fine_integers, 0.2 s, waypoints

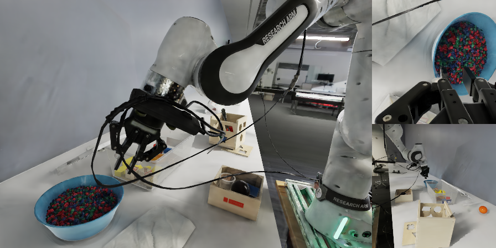R 570 276 137, 34 24 -91, 77 48 41, 26. Camera 349 614 366, 24 -93 -29, -96 -27 9
57008,27623,13671,14018,25403,5668,2590

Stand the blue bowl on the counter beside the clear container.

56195,26714,15783,13611,25430,5444,2609
